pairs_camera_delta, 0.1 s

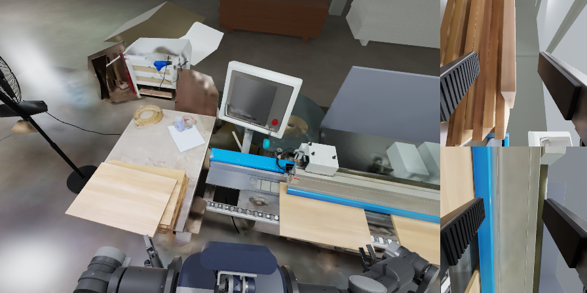R 718 503 1054, -2 -80 60, 2 -60 -80, 58. L -372 476 1092, -51 -67 54, 2 -63 -77, 59. Camera 1288, 2 -63 -78

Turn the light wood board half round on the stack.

R: position x=-1 y=+4 z=+2 rotation rx=-0.3 ry=-0.1 rz=-0.2 grip=+1 | L: position x=-2 y=-10 z=+8 rotation rx=+0.1 ry=-1.0 rz=-1.2 grip=+1
